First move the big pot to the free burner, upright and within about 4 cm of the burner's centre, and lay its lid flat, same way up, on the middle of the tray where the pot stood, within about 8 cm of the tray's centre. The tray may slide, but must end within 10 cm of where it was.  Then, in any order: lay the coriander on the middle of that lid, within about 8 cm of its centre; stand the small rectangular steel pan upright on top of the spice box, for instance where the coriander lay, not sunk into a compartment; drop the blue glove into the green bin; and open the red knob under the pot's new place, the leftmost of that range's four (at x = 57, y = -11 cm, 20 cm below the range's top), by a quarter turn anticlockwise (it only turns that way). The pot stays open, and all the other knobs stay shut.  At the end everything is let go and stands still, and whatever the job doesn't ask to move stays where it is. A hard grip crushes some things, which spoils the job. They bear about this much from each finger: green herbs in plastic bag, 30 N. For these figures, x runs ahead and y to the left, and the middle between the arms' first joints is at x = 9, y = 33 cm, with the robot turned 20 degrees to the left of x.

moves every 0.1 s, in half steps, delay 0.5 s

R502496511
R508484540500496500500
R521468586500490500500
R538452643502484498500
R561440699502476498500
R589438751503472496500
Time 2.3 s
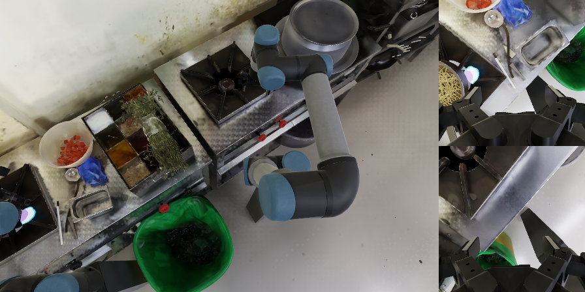C567 R538730406501600497597499476085 L330726294502600502597499477085

R577454708502476498500
R601462740503474496500
R627476763503470496500
R609486715501476496500
R640500741501472496500
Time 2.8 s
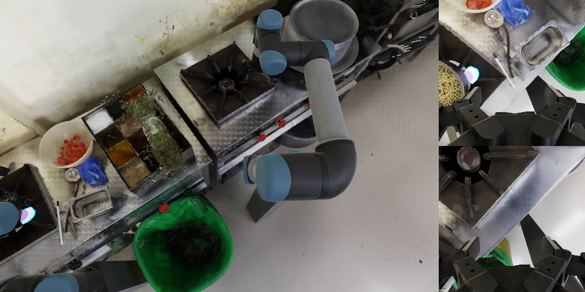C567 R542723425501600498599499484085 L330726294502600502597499477085

R609506676500480498500
R640522703500476498500
R669540721501472496500
R643538679501478496500
R665554688501476496500
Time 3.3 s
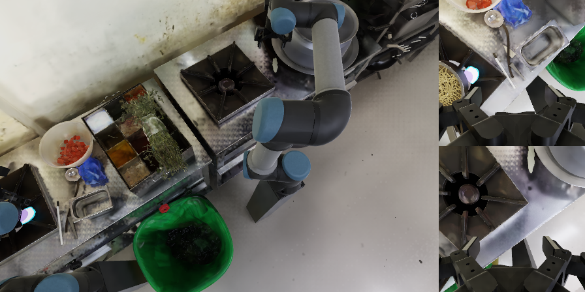C567 R556718457503600500600497497085 L330726294502600502597499477085

R675566679499476496500
R641556638498482498500
R643562628498482498500
R629560606498484498500
R607552584498486498500
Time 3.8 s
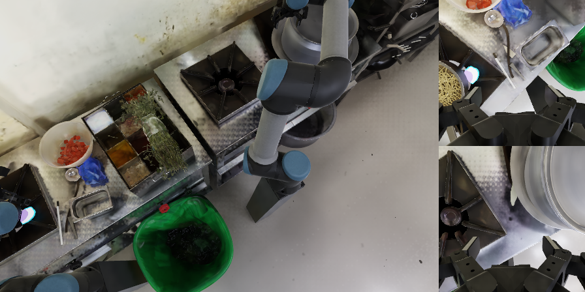C567 R576721488504600501599496509085 L330726294502600502597499477085

R578540557498490498500
R548526534500494498500
R527516518
R514510509
R509508504
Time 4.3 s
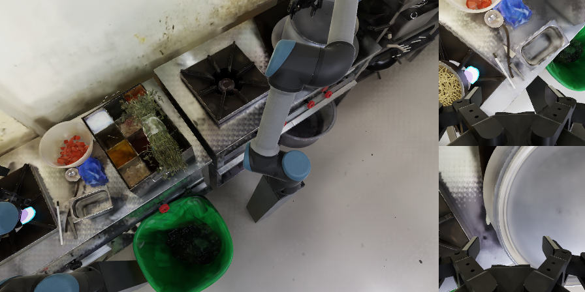C567 R597729509506600501598494520085 L330726294502600502597499477085

R506506501
R504506499
R502504498
hold
hold
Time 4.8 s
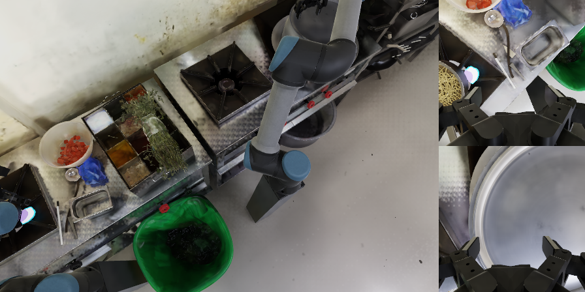C567 R605732515506600502597493523085 L330726294502600502597499477085

hold
hold
hold
hold
hold
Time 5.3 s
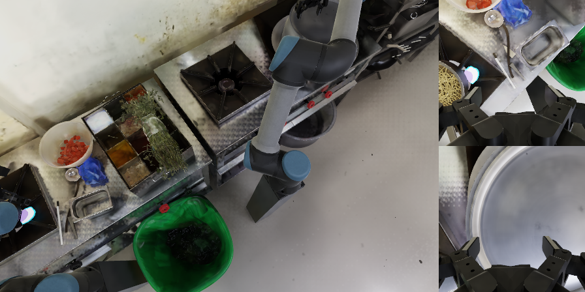C567 R605733515506600502597493523085 L330726294502600502597499477085

R500508500
R502518502
R502526502
R503532505
R503536505
R505538505
R505540505
R505540503
R511534504
R515530505500500502500
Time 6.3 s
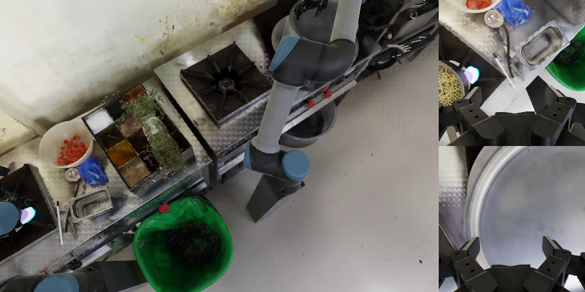C567 R605736515506600501597493523085 L330726294502600502597499477085

R523522507
R529516508
R535512509
R538508512
R538506512500500498500
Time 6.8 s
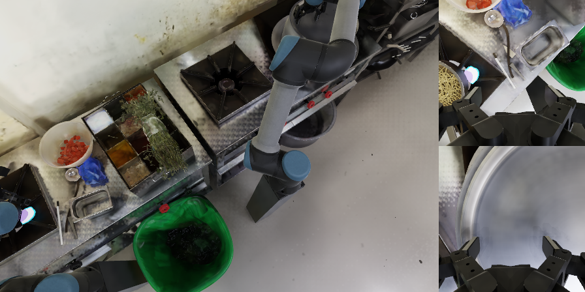C567 R606741516506600501597493523085 L330726294502600502597499477085

R541506510501500496500
R541506510
R541506510502500492500
R543506511502500492500
R542506513502500492500
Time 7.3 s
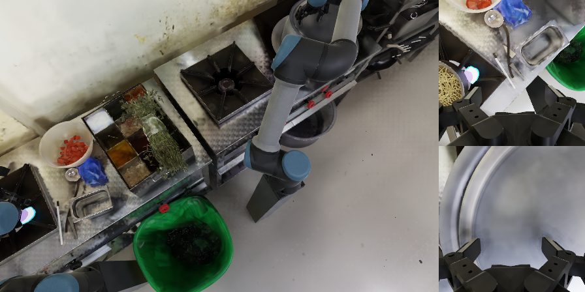C567 R610743517506600501597494523085 L330726294502600502597499477085

R542506513502500492500
R542504513502500492500
R542504513502500492500
R543504511502500492500
R543504511502500492500
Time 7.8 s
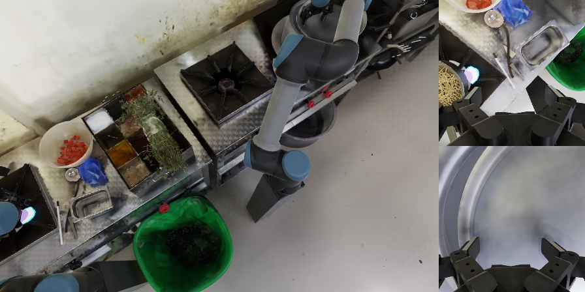C567 R616744518508600502597491523085 L330726294502600502597499477085

R543504511504500493500
R535504509503500495500
R525494507
R515486505
R507476504
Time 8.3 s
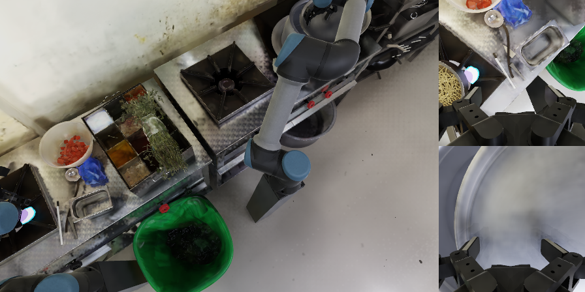C567 R622745519512599502597488523085 L330726294502600502597499477085

R502470502
R498464502
R496460499
R494456499
R492452500
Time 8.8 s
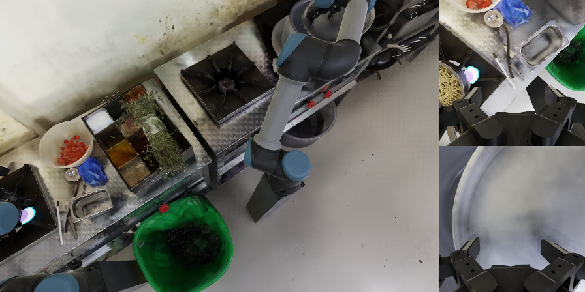C567 R626745520515599503596485523085 L330726294502600502597499477085

R494460501
R494468501
R496476501
R496480501
R495484503
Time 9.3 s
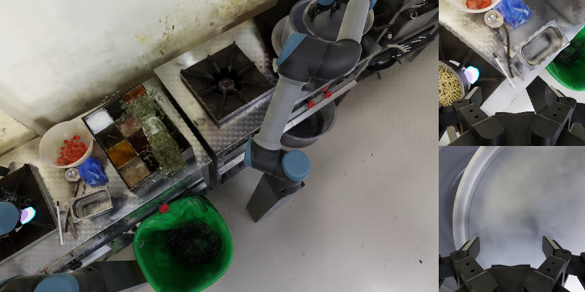C567 R626741520515599503596485523085 L330726294502600502597499477085

R495484503
R495486503
R498490502
R498494502
hold
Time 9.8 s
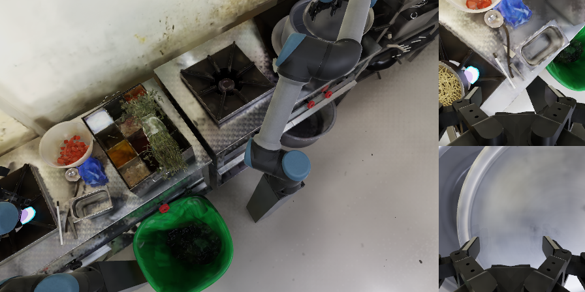C567 R625739520515599503596485523085 L330726294502600502597499477085

hold
hold
hold
hold
hold
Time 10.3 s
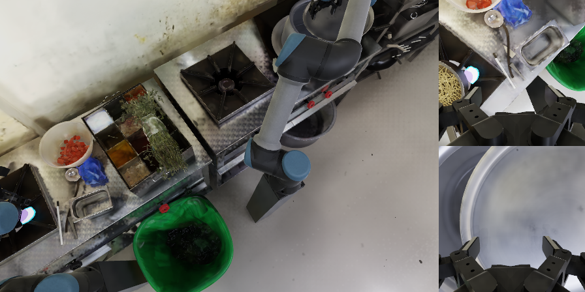C567 R625737520515599504596485523085 L330726294502600502597499477085

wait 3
R429502487498500508500
R295500455493500525500
R299500456493500525500
R257496439492500531500
R320496452493500523500
R377496464495500515500
R427498477498500510500
R462498488
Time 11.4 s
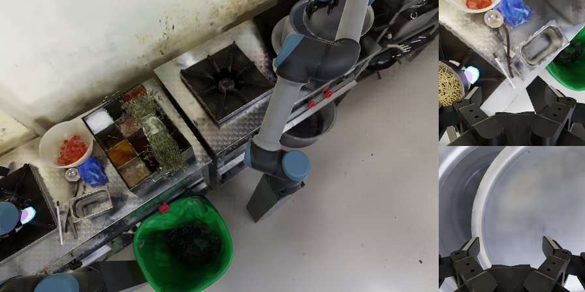C567 R617737519512599503597488523085 L330726294502600502597499477085

R481498492
R489498496
R495498497
hold
hold
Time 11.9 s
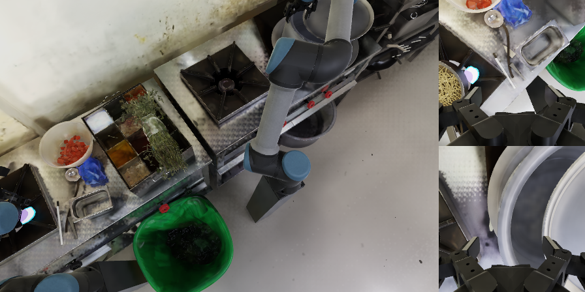C567 R592736513501600500597499523085 L330726294502600502597499477085

hold
hold
hold
hold
hold
